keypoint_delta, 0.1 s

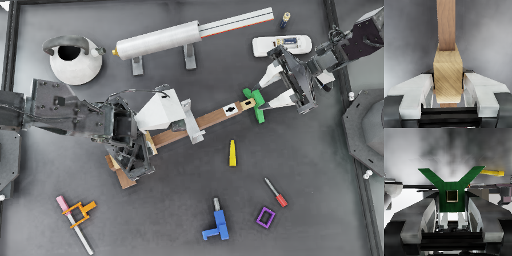R 152 729 265, -77 54 -33, 40 2 -92, 34. L -109 693 150, 11 99 5, 40 0 -92, 30. Camera 782, 0 97 26, 100 0 0

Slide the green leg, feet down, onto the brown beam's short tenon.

R496500498513500468487499530 L500500500496500509504500491
